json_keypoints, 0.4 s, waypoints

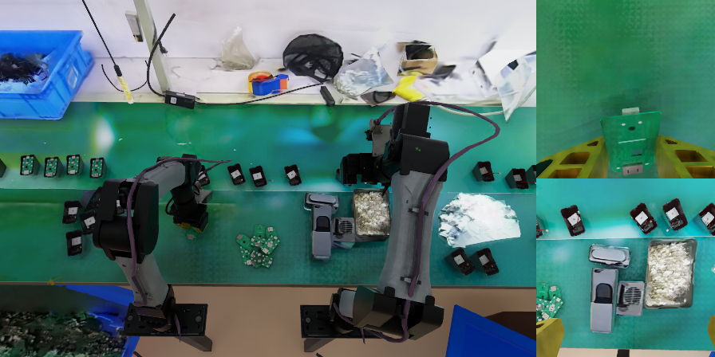R 270 -269 312, 46 2 -89, 2 -100 -2, 94. L 254 186 34, -23 -6 -97, -27 -96 12, 30. Camera -139 -31 918, 54 0 -84, 1 -100 1
{"right": {"points": [214.3, -271.4, 418.2, 268.7, -211.4, 312.8, 271.0, -325.8, 310.9]}, "left": {"points": [281.1, 193.1, 150.1, 246.9, 162.7, 36.5, 260.2, 210.1, 30.6]}}

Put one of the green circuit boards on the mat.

{"left": {"points": [283.3, 196.2, 145.8, 251.1, 168.2, 31.5, 263.0, 210.6, 26.3]}}
